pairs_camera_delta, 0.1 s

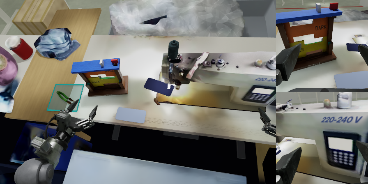R 457 48 628, -12 -72 69, 97 -22 -6, 88. L -204 46 743, 38 -71 59, 92 25 -29, 88. Camera 870, -16 -44 -88

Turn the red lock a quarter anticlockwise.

L: position x=+7 y=-10 z=+4 rotation rx=+0.2 ry=-0.7 rz=-1.5 grip=-14
